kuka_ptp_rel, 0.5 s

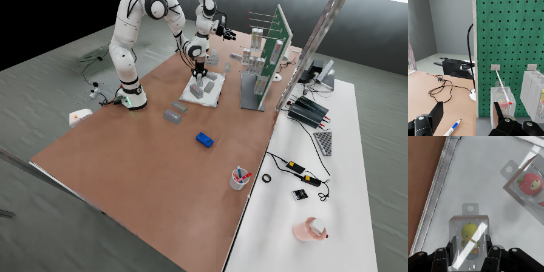R joints 56 28 5 -124 -7 150 -59, 260 -36 31, 0 -1 -100, 80 59 -1, 46. L joints 1 -25 -58 -157 82 126 -140, 411 309 298, 91 33 -24, 33 -94 -3, 71. Camera 851 -1152 876, -24 55 -80, 88 47 6

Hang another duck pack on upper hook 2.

R: PTP_REL {A1 0.46, A2 -5.96, A3 -0.15, A4 -1.52, A5 0.02, A6 -3.06, A7 2.12}
R: GRIP(5.2)
L: PTP_REL {A1 -9.64, A2 -3.37, A3 5.58, A4 -2.56, A5 -14.92, A6 3.66, A7 8.72}
L: GRIP(71.7)
